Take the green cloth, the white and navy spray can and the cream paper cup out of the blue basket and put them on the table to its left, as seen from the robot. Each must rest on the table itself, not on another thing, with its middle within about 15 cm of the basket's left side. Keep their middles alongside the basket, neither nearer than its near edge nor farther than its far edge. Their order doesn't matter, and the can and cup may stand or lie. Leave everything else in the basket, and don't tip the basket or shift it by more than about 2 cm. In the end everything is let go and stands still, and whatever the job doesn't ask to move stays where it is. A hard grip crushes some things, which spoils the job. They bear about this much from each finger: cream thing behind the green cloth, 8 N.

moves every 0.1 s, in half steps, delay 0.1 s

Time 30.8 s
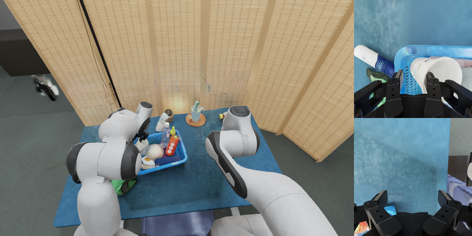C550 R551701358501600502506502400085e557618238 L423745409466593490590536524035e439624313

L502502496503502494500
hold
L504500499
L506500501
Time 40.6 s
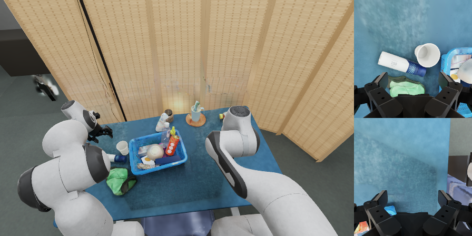C550 R551701358501600502506502400085e557618238 L380725402517598506595481524085e419617299

L502492486
L501490490
L501492494
L500496498
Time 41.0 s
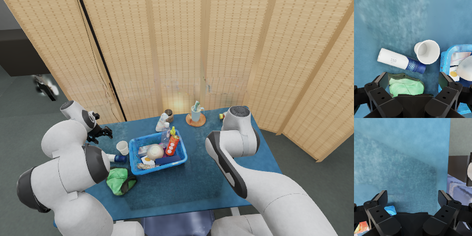C550 R551701358501600502506502400085e557618238 L380725400519598505595481525085e419616299

hold
hold
hold
hold
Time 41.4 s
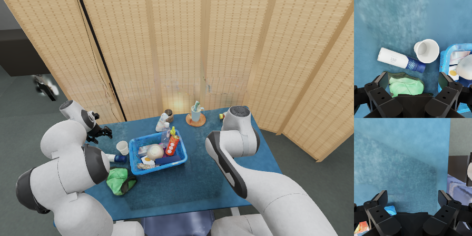C550 R551701358501600502506502400085e557618238 L380724399519598505595480524085e419616298

hold
hold
hold
hold
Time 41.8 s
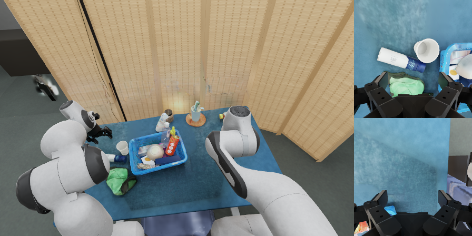C550 R551701358501600502506502400085e557618238 L380724399519598505595480524085e419616298

hold
hold
hold
hold
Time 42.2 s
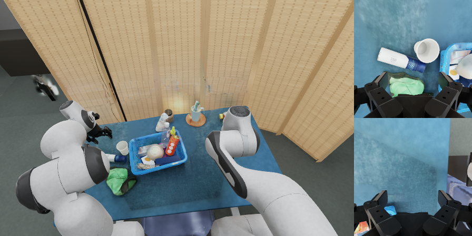C550 R551701358501600502506502400085e557618238 L380724399519598505595480524085e419616298

hold
hold
hold
hold
